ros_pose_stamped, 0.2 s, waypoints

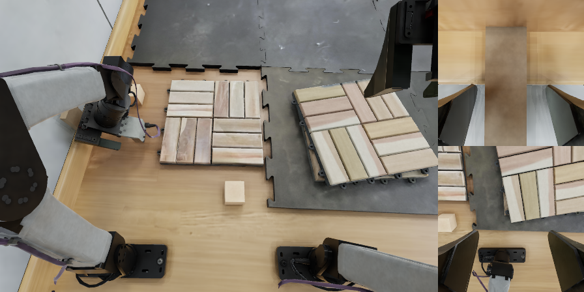R 267 -271 310, 46 0 -89, 0 -100 0, 87. L 325 376 75, 1 62 -78, -100 1 0, 86. Camera 58 3 560, 40 1 -92, 1 -100 -1
right_pose: {position: {x: 0.2674, y: -0.2712, z: 0.3098}, orientation: {x: -0.971, y: -0.001, z: -0.238, w: 0.001}}
right_gripper: {position: 0.0870}
left_pose: {position: {x: 0.3253, y: 0.3759, z: 0.0750}, orientation: {x: -0.664, y: 0.671, z: 0.231, w: 0.235}}
left_gripper: {position: 0.0859}

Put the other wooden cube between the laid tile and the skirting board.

right_pose: {position: {x: 0.2673, y: -0.2711, z: 0.3099}, orientation: {x: -0.971, y: -0.001, z: -0.238, w: 0.001}}
left_pose: {position: {x: 0.3274, y: 0.3705, z: 0.0751}, orientation: {x: -0.661, y: 0.677, z: 0.224, w: 0.235}}
left_gripper: {position: 0.0865}
